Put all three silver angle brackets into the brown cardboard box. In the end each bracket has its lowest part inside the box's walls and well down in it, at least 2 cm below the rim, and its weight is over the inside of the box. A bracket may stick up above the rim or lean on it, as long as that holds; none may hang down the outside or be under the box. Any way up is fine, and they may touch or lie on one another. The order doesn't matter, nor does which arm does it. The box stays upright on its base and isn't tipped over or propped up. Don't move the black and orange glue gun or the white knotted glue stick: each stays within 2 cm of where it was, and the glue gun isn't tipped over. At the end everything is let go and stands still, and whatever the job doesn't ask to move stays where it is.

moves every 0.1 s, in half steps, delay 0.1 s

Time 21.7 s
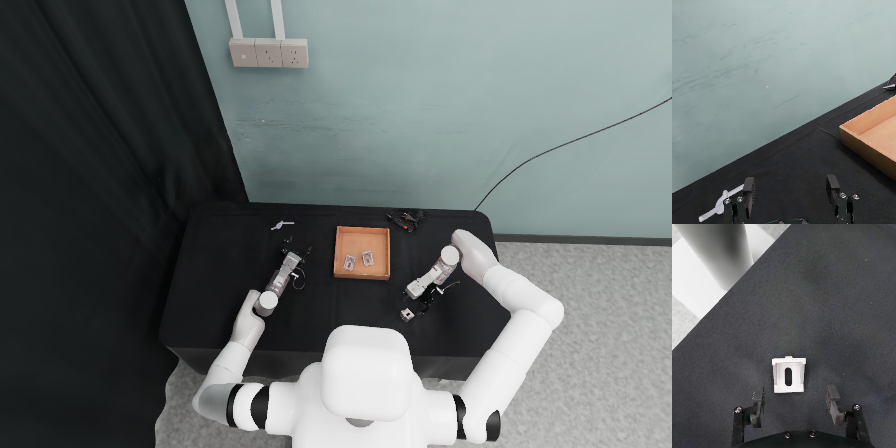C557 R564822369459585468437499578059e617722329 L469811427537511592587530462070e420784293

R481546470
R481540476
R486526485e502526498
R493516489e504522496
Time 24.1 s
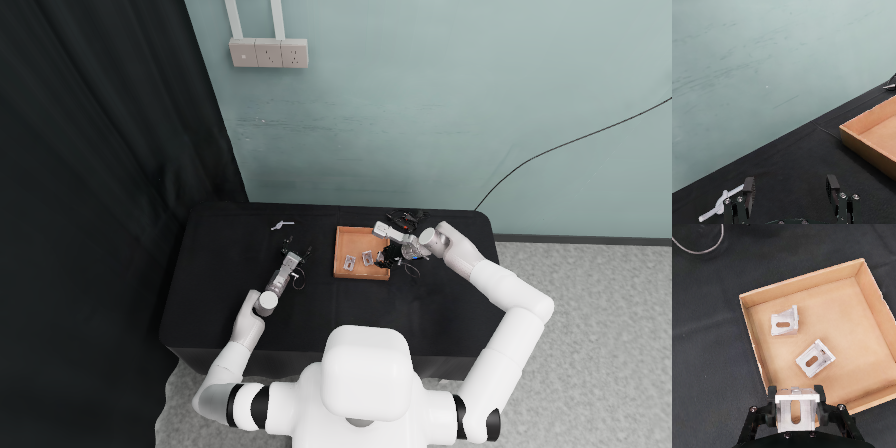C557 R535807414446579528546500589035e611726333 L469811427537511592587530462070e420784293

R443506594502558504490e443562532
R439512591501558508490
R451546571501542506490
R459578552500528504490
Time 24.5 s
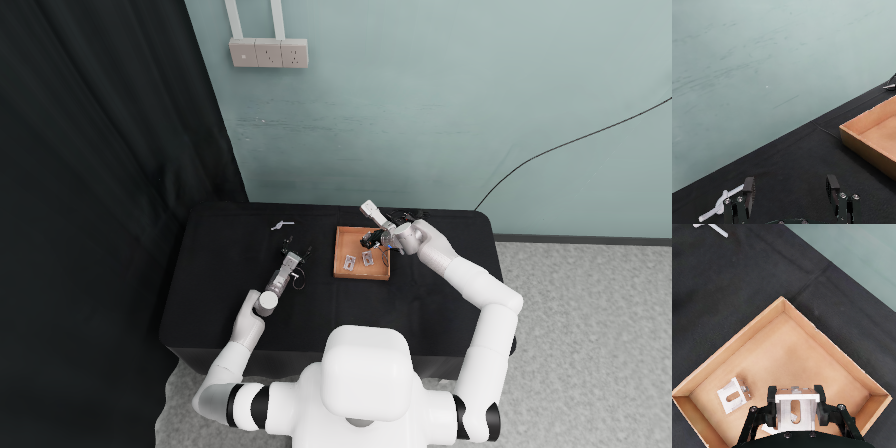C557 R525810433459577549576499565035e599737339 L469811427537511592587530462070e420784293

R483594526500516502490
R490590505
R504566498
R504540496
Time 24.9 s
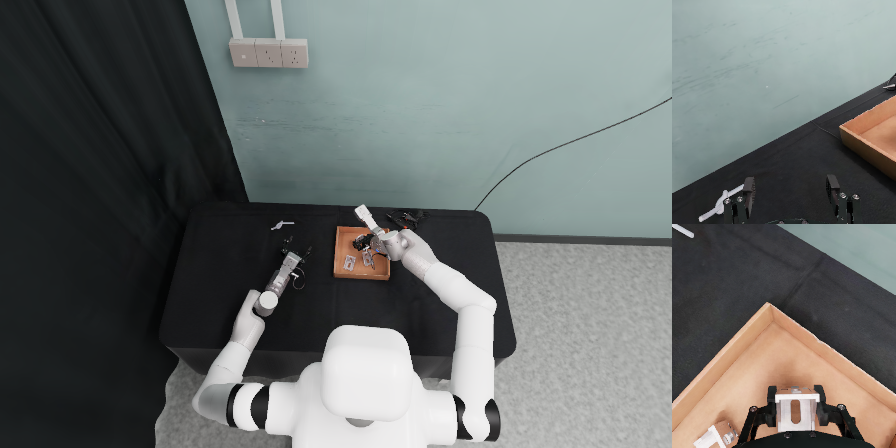C557 R522827436462576552580500559035e589745341 L469811427537511592587530462070e420784293

R500514500
R500506500
hold
hold
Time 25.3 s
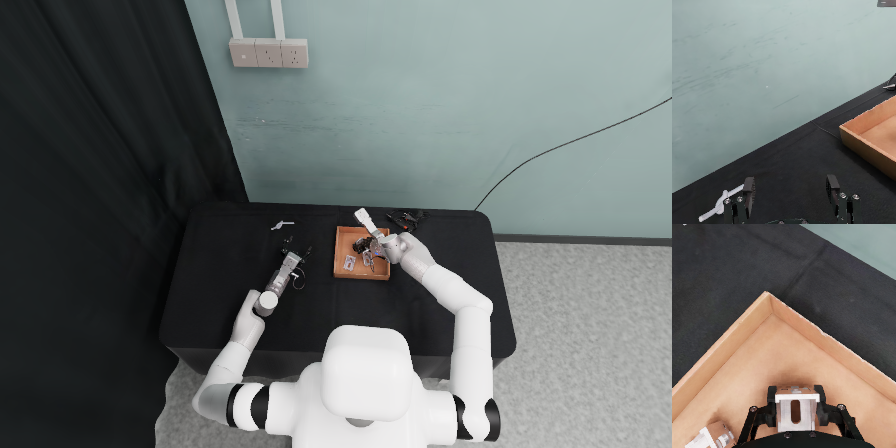C557 R522828436462576552581500559035e588747340 L469811427537511592587530462070e420784293

hold
R500500500500500498518
R500498500500500500518
R502482500500500500515
R504466498
R511434491
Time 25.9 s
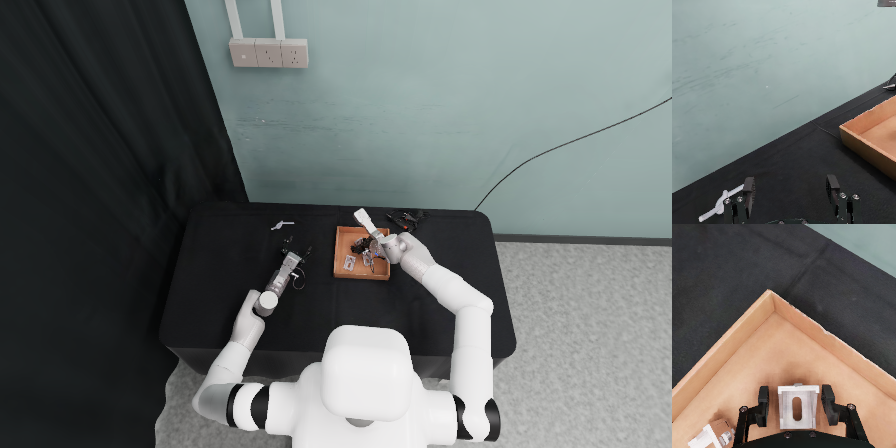C557 R522826435462577552580500560050e591745340 L469811427537511592587530462070e420784293

R518412482
R529408471
R538416460
R534442462
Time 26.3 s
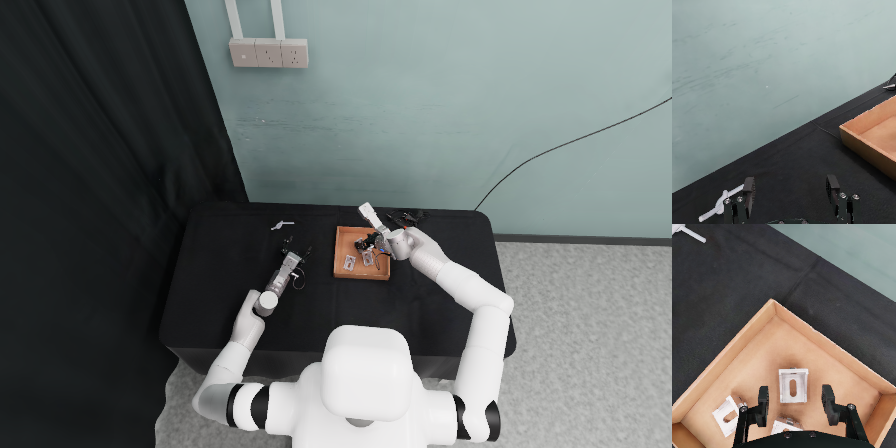C557 R528810429462577552580500559050e601739338 L469811427537511592587530462070e420784293

R523460473
R511482485e519502488
R506492497e508506495
hold
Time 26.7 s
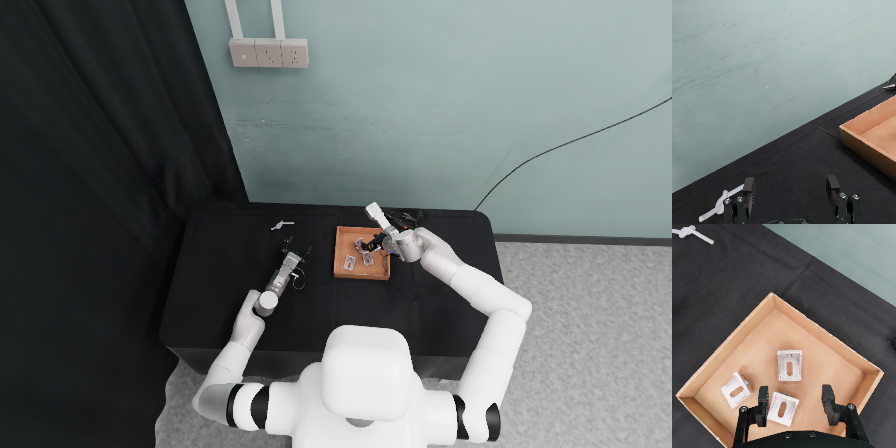C557 R530805426462576552580500559050e608737335 L469811427537511592587530462070e420784293

hold
hold
hold
hold
hold
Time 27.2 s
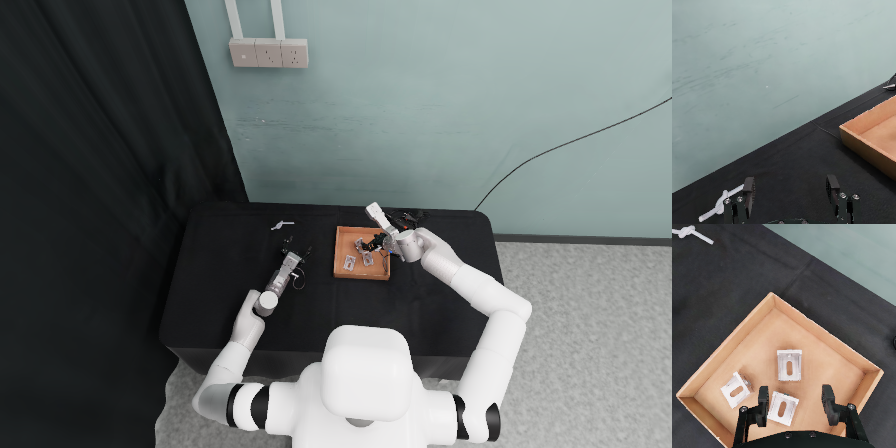C557 R531805426462576552580500559050e608737334 L469811427537511592587530462070e420784293

hold
hold
hold
hold
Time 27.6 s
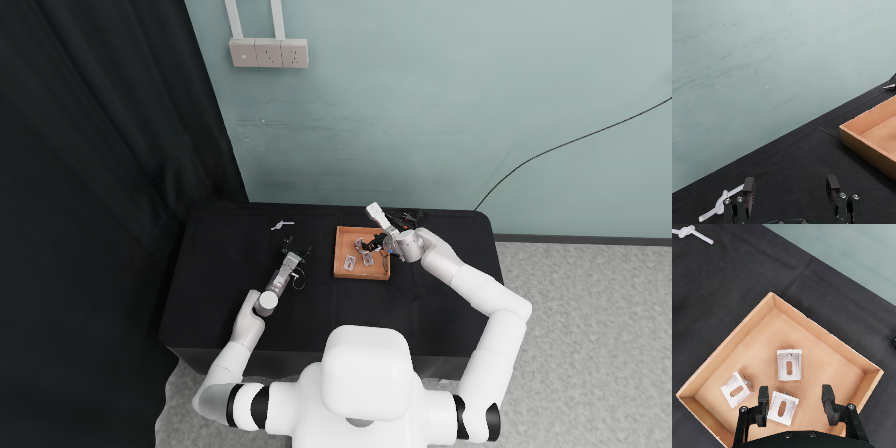C557 R531805425462576552580500559050e608737334 L469811427537511592587530462070e420784293

hold
hold
hold
hold
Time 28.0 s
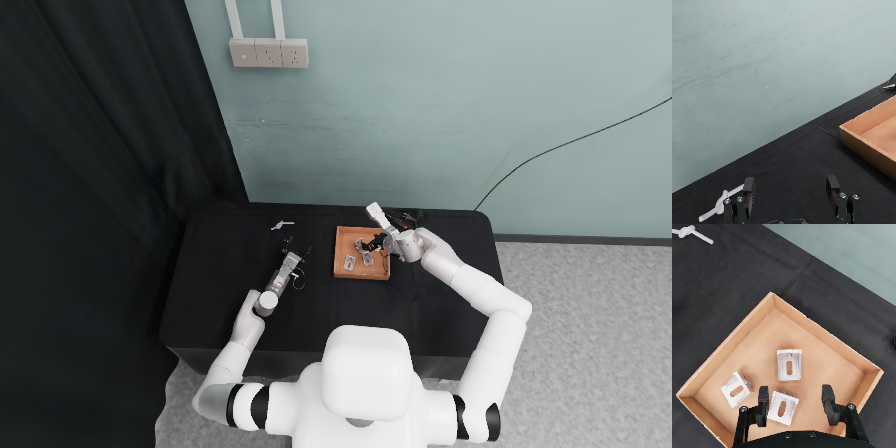C557 R531805425462576552580500559050e608737334 L469811427537511592587530462070e420784293

hold
hold
hold
hold
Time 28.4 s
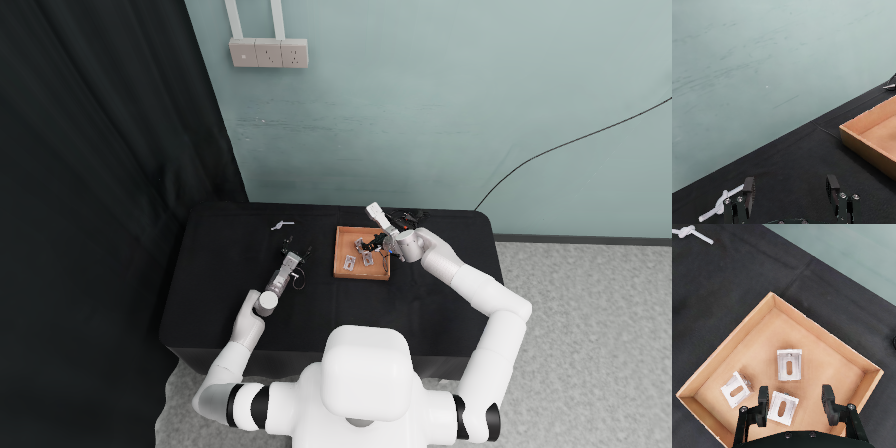C557 R531805425462576552580500559050e608737334 L469811427537511592587530462070e420784293

done
